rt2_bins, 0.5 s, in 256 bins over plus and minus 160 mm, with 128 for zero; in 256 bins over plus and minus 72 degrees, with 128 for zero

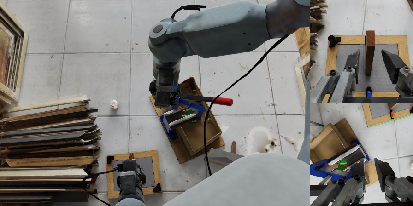R 403 -178 246, -17 12 -98, 57 82 0, 18. L 313 2 102, 55 -24 -80, -39 -92 0, 35. Camera 105 27 1190, 32 -18 -93, -50 -87 0

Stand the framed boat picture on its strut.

0 128 128 128 128 128 128 211 131 127 124 128 128 127 255
